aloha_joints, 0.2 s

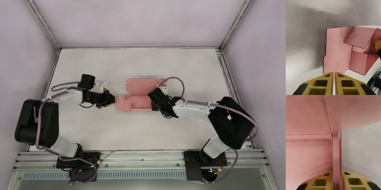R joints 45 93 45 -12 21 40, 297 -93 41, 58 9 -81, 1 -99 -10, 7. L joints -9 91 45 -22 43 -23, 289 145 66, 16 -71 -69, 2 -69 72, 0. Camera -112 -3 852, 49 -1 -87, -1 -100 0
[-0.153, 1.582, 0.780, -0.390, 0.742, -0.404, 0.00, 0.778, 1.628, 0.787, -0.205, 0.359, 0.699, 0.07]

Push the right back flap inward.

[-0.173, 1.687, 0.861, -0.292, 0.760, -0.457, 0.00, 0.777, 1.628, 0.787, -0.205, 0.359, 0.699, 0.04]
